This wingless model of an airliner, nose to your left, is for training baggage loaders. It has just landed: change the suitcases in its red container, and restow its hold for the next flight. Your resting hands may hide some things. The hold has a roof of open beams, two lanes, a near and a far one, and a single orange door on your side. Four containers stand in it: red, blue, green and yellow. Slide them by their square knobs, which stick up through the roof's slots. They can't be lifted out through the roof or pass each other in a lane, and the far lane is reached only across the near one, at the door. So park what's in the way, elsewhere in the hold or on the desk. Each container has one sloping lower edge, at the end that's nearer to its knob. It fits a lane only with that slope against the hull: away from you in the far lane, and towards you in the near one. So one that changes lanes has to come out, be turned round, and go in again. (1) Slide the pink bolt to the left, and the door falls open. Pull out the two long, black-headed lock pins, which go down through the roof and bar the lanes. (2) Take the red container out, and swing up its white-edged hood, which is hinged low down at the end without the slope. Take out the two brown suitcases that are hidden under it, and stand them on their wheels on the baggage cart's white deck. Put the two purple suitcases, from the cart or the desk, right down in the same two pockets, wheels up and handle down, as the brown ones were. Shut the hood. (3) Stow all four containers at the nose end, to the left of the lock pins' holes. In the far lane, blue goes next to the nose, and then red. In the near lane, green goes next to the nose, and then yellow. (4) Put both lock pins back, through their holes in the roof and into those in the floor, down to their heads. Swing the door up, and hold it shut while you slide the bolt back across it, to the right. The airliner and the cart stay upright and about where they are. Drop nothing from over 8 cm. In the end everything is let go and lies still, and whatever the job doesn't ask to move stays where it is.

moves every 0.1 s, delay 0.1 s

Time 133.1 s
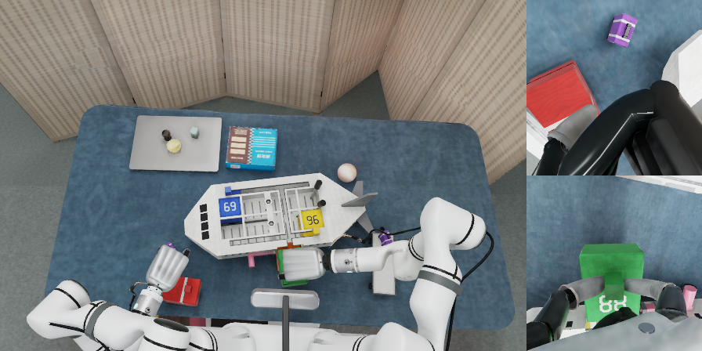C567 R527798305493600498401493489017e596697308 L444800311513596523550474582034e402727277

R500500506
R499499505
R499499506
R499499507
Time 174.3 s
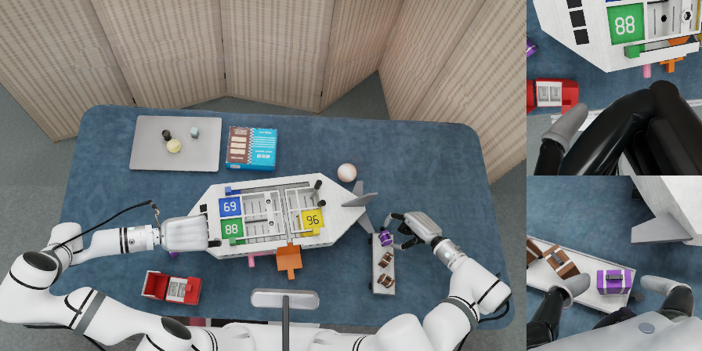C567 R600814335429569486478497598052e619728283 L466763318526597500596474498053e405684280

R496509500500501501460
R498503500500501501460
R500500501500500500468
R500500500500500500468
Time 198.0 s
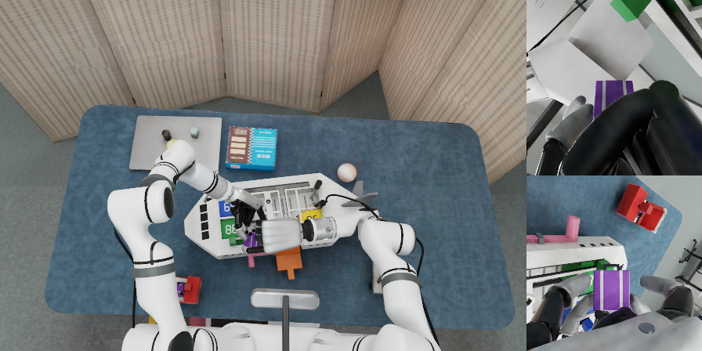C567 R498778320435575496430437466052e575727311 L496777327527526407569562538036e451684314

R515491502500502497500 L493501498504497501490
R517495501499504494500 L486503497507495502490
R531496500498505492500 L468505495511492503490
R545494501498507490500 L454508491513490504490
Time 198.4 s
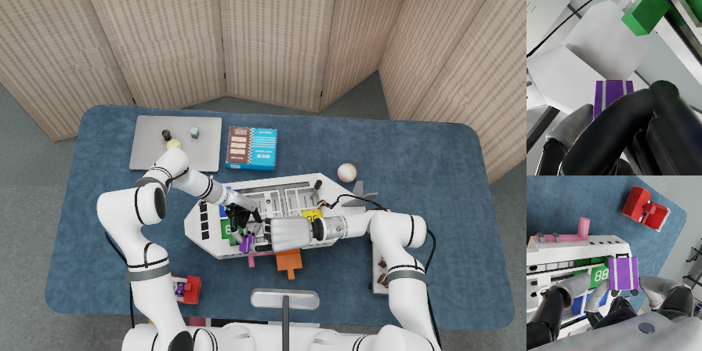C567 R506775319438579497425441470052e579717312 L491778325530534411567559545036e446679310

R555492501497508489500 L443511487513488505490
R559491501497508489500 L442512486514488504490
R560491501498508490500e535467488 L441513484514487504490
R561491501498508490500e535469485 L441514483514486504490
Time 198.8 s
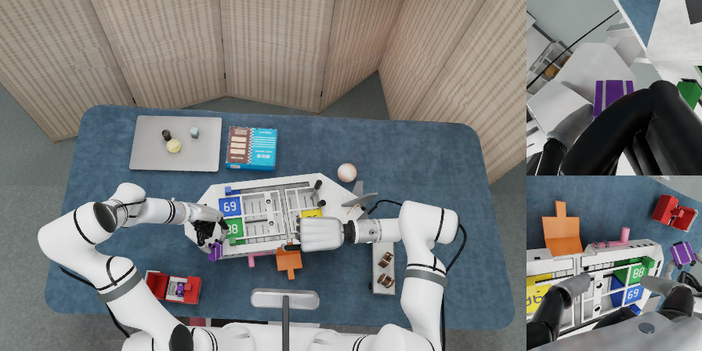C567 R524772318449586499416450479052e588705311 L471782321536551422559552562036e429672300

R561492501498509489500 L443518479516484504490
R560491500498509489500 L445520476517483504490
R556491500497508489500 L451525470521480504490
R552492500497508490500 L456531466524477505490e466547406
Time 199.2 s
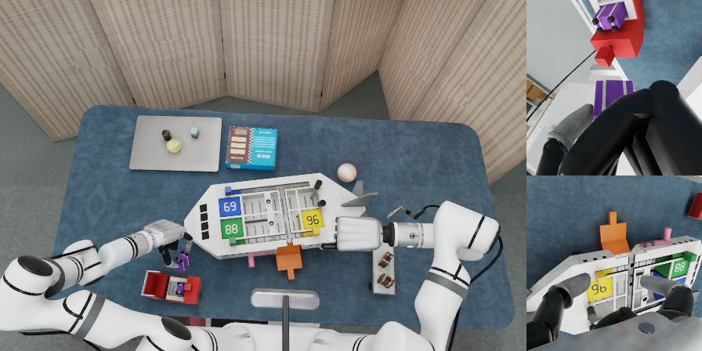C567 R549768317462593500408462492052e600693305 L448789314542571444547536581036e407676277

R537494501499506491500 L473535466527474504490e478567401
R525497500499505493500e510482487 L481539467529472506490e495583399
R511498500499503496500e507489491 L491537478521477503490e507575427
R504499501 L502531488509487498490
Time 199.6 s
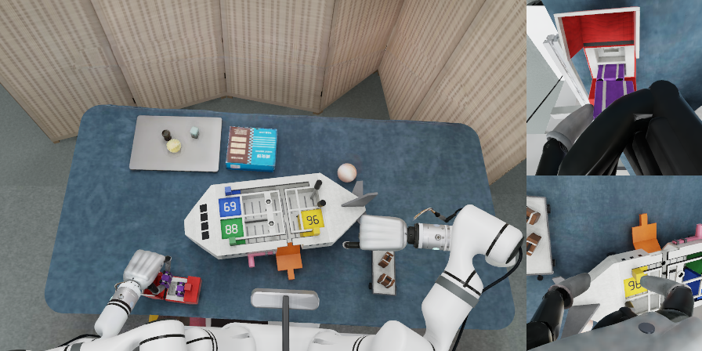C567 R566766316474597499403474502052e605685299 L435805301545589489519503598036e397702242

L503522500505497500490
L503521498
L502512500
L503504500
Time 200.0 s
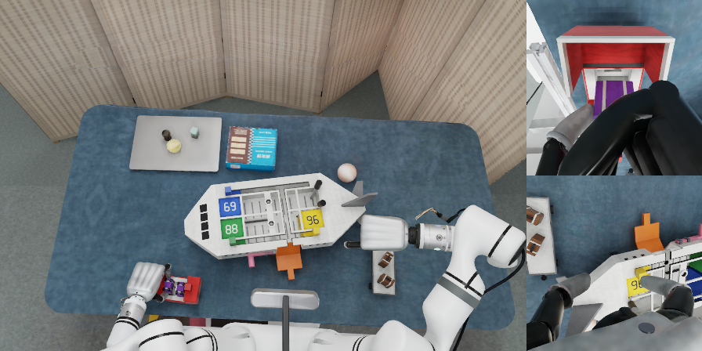C567 R566766316475597499403475503052e606684298 L435814300546589498511496599036e399716234

L502500499
hold
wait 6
L500500499500500501490
L500500499499499502490
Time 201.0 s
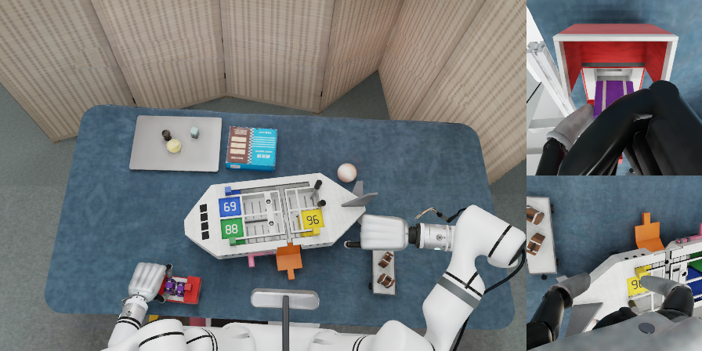C567 R566766316475597499403475503052e606684298 L436814300546589498512496599036e399717234

L500503500
L500506501
L500508500
L501507500
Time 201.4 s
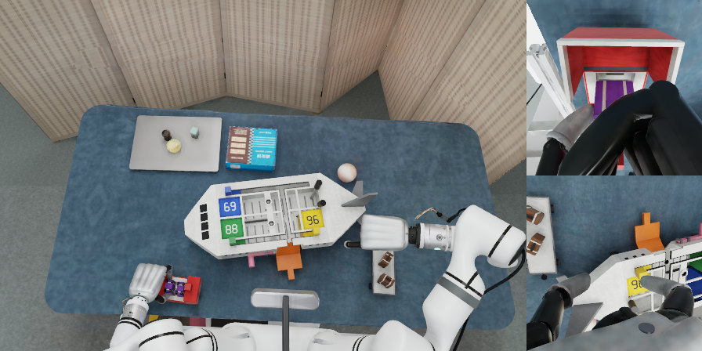C567 R566766316475597499403475503052e606684298 L435816299545589497511497599036e400718234

L501507500
L501507501
L501508501
L501508501
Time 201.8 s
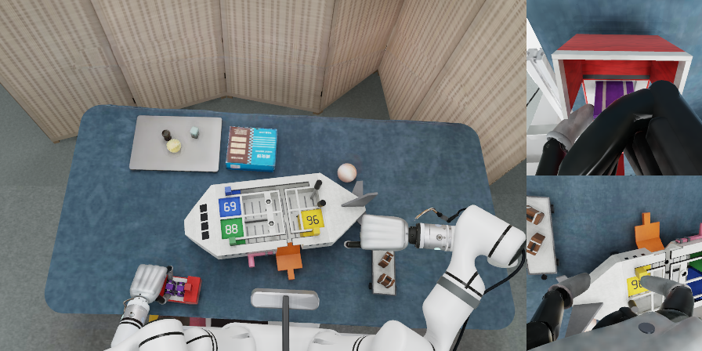C567 R566766316475597499403475503052e606684298 L435819299545589498511497599036e400721234

L500508499
L501507500
L501505500
L502502501
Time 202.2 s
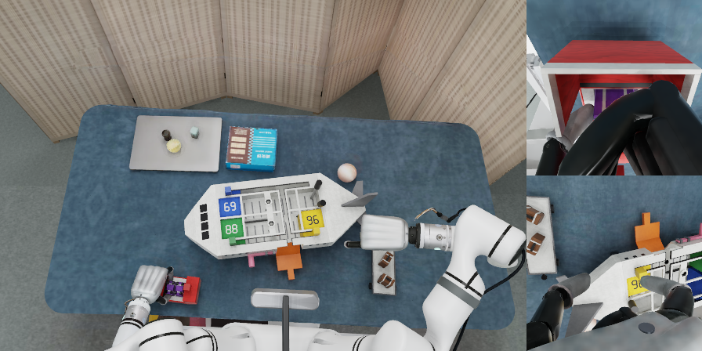C567 R566766316475597499403475503052e606684298 L435822299545589498511497599036e401723234

L501502500
L500500500
hold
hold
hold
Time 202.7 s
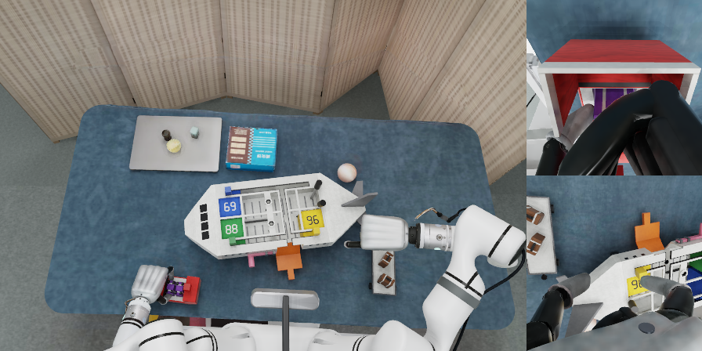C567 R566766316475597499403475503052e606684298 L435822300545589498511497599036e401724234

hold
hold
hold
L500500500501500500527
L500500500501500500527
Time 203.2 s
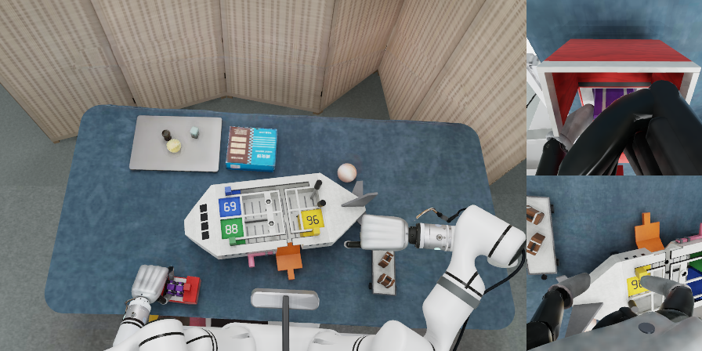C567 R566766316475597499403475503052e606684298 L435822300545589498511497599037e401724234

L500500500500500500518
L501500500500500499506
hold
hold
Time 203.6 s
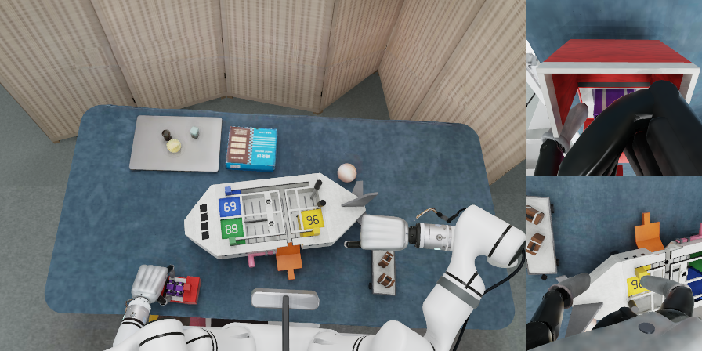C567 R566766316475597499403475503052e606684298 L435822300546589498511497599052e401724234

hold
L500480500
L500461500
L486466504504512503500
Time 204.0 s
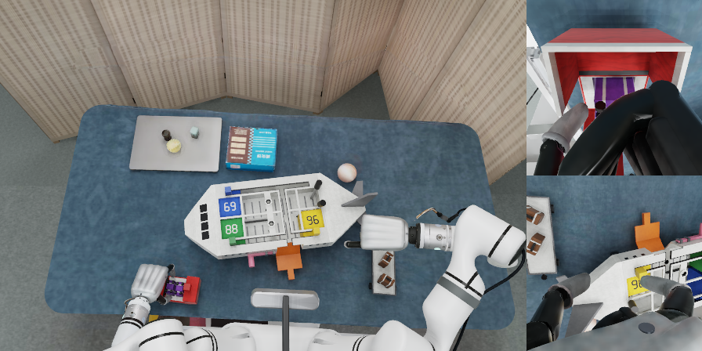C567 R566766316475597499403475503053e606684298 L436816300546589498511496599052e399720236

L474479508508524506500
L465491512511531509500
L466497514511532508500
L471504513510530508500
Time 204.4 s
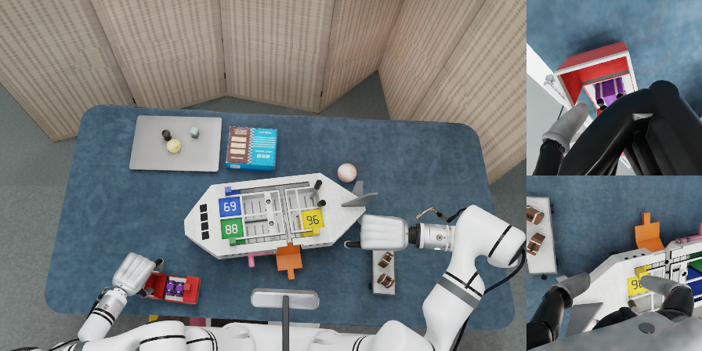C567 R566766316475597499403475503053e606684298 L425808304539592494543487590052e396713246

L479508512510528506500
L493514506506519503500
L505518502503510501500
L509519499501504500500
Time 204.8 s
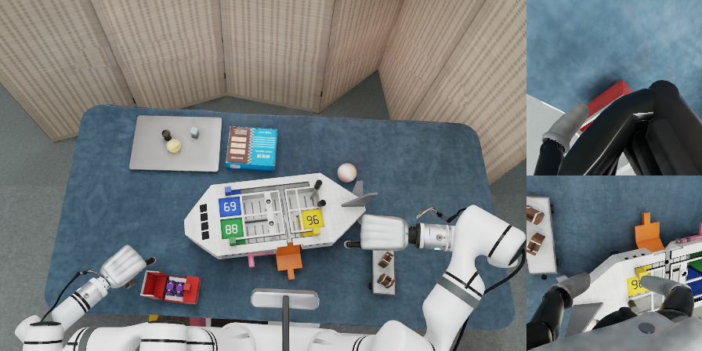C567 R566766316475597499403475503053e606684298 L417813308530595494570483570052e398725257

L508517499
L505510499
L502503500
hold
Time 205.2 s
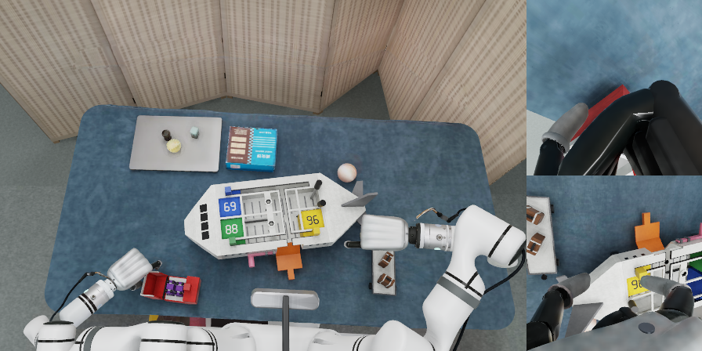C567 R566766316475597499403475503053e606684298 L419818307530595494571482568053e400731257

hold
L505497500
L511495499
L511490498
L509486498
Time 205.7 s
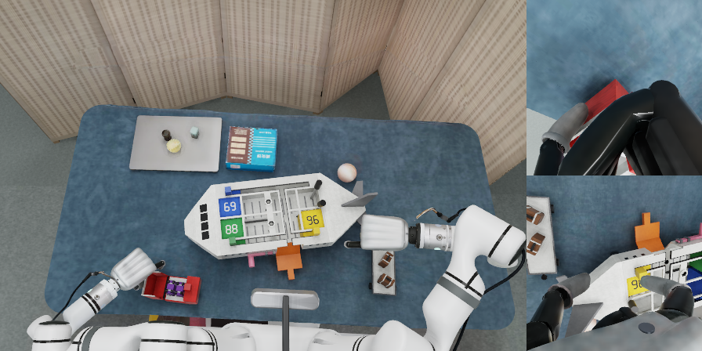C567 R566766316475597499403475503053e606684298 L423817307530595494572482567053e399728257

L509485499
L511487500
L513489500
L514490499
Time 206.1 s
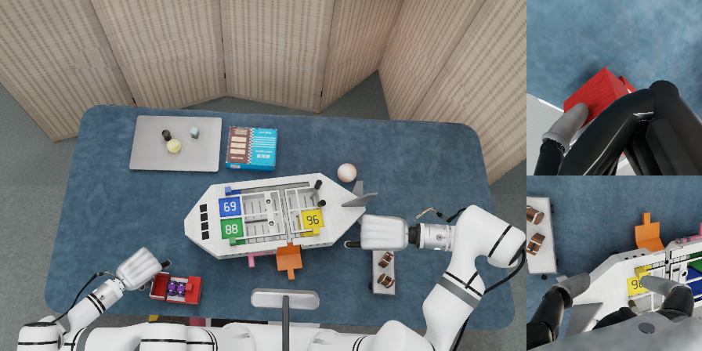C567 R566766316475597499403475503053e606684298 L428811306530595494572482567053e396720256

L515493499
L516495499
L517498499
L517501498
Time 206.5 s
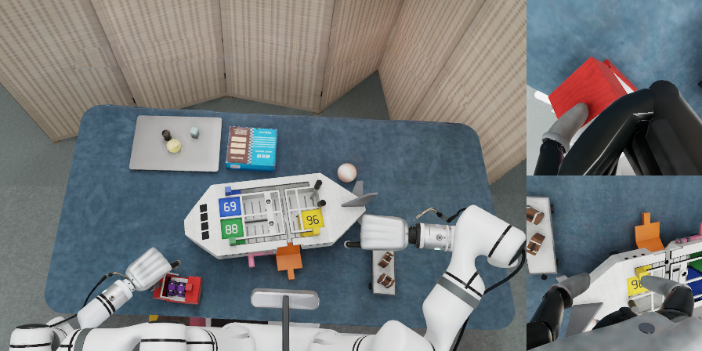C567 R566766316475597499403475503053e606684298 L435808306530595494572482567053e395716255

L516504498
L516506499
L515508499
L514509499
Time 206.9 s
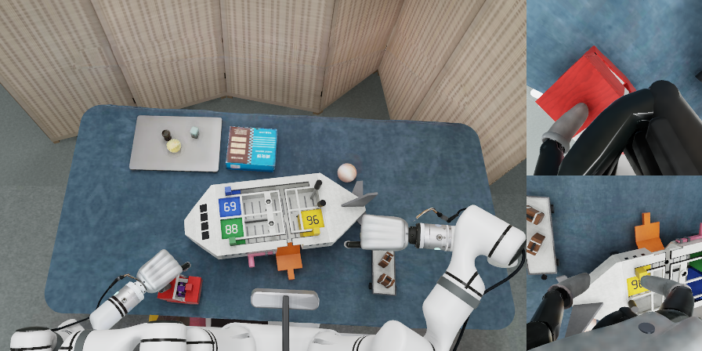C567 R566766316475597499403475503053e606684298 L442810304530595494572482568053e396716253

L507505500
L502501501
hold
hold
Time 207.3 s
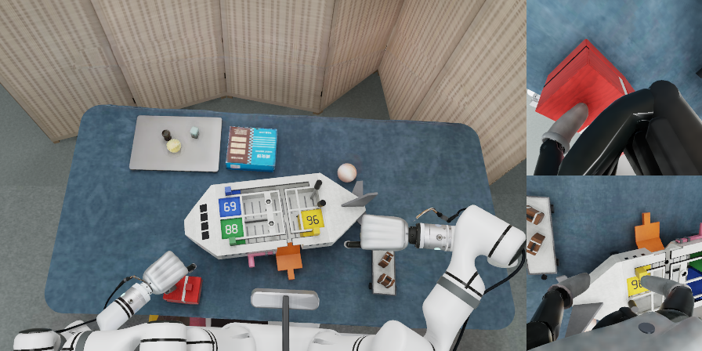C567 R566766316475597499403475503053e605684298 L445812304530595494571482568053e396718253

hold
R494505504499498498484 L499488501
R489509508498497496484 L500477501
R477518516496495495494 L490475501
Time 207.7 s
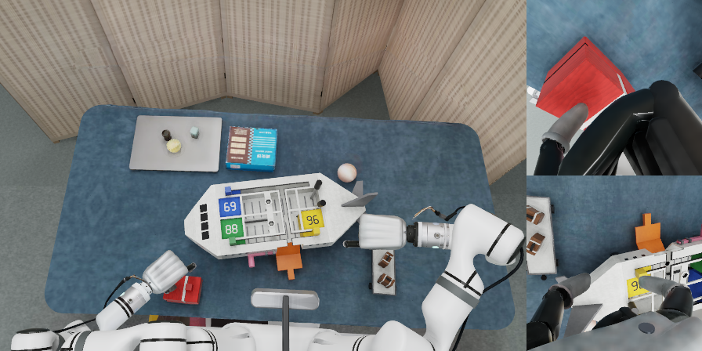C567 R565767317477597498403477502046e603684300 L445809304530595494571482568053e396716253

R468526522495494493500 L479480499
R461532527496493492500 L479489499
R459536528495493492500 L484497499
R463538524495493493500 L493500499
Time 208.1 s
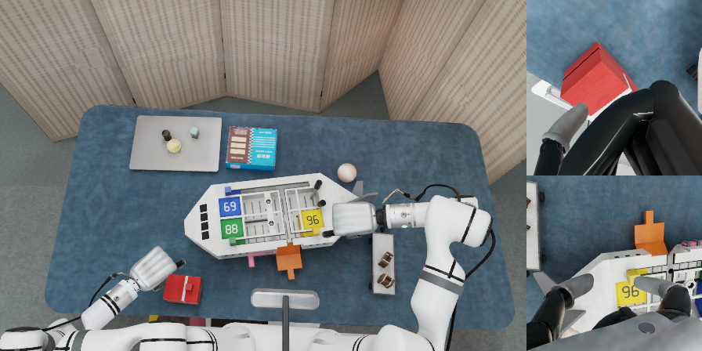C567 R553778327487598488401487496042e593689307 L438802305530595494571482568053e395709253

R468538519496493494500
R482534510498496496500
R492528503499498499500
R499523499
